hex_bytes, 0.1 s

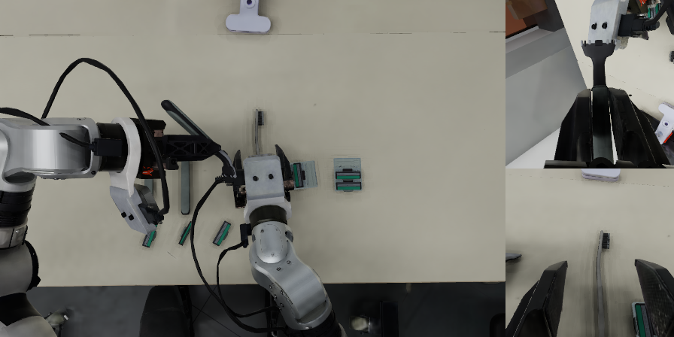R 5 789 171, -11 46 88, 99 -1 13, 52. L -55 620 142, 80 58 12, -59 77 22, 13. Camera 852, 0 98 19, 100 0 0

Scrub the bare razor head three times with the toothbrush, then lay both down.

7E67FE8198057DF802A95800800800800800800FFF
